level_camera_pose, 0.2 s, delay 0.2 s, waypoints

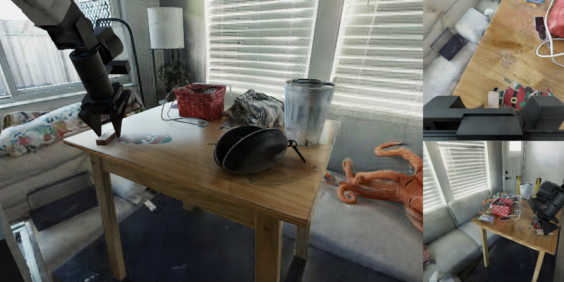R -264 226 576, 3 91 40, 100 0 -8, 47. Camera 244, 0 40 92, 100 1 0
R434557394503591540600500492047

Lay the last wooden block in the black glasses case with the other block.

R434556394503591540600500492003
